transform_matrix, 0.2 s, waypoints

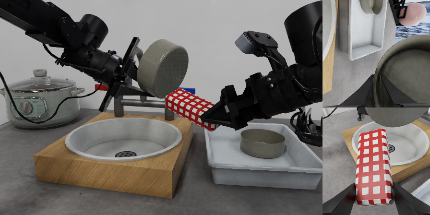R 222 -87 184, 43 78 -45, 86 -51 -5, 46. L 332 43 195, 15 -88 -46, 12 -44 89, 7. Camera -215 -75 311, 95 17 -26, 18 -98 0
right matrix: 0.273 0.860 0.432 0.222 0.367 -0.508 0.779 -0.087 0.889 -0.054 -0.455 0.184; gripper: 0.046
left matrix: 0.982 0.122 0.147 0.332 0.186 -0.444 -0.876 0.043 -0.041 0.888 -0.459 0.195; gripper: 0.007

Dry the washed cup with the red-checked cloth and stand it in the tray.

right matrix: 0.371 0.904 0.212 0.187 0.496 -0.386 0.778 -0.057 0.785 -0.183 -0.592 0.133; gripper: 0.000
left matrix: 0.982 0.017 0.187 0.339 0.164 -0.566 -0.808 0.025 0.092 0.824 -0.559 0.185; gripper: 0.000
